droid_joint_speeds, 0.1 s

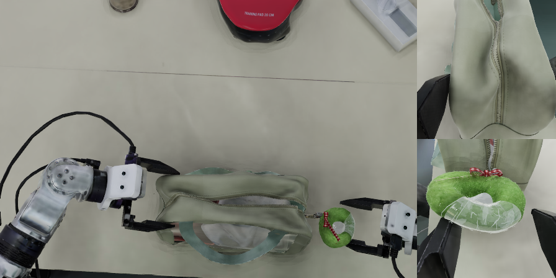R joints -28 -77 52 29 72 -35 80, 233 -201 101, 16 92 -35, 98 -18 -2, 54. L joints -33 65 -24 -7 -43 12 -69, 242 81 141, -1 -90 -43, -100 1 0, 79. Camera 86 10 953, 30 2 -95, 7 -100 0

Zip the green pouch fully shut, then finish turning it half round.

[0.53, -0.01, -0.11, 0.23, 0.40, -0.29, 0.02, 0.33, 0.00, 0.00, 0.00, 0.00, 0.00, 0.00, 0.00, 0.55]
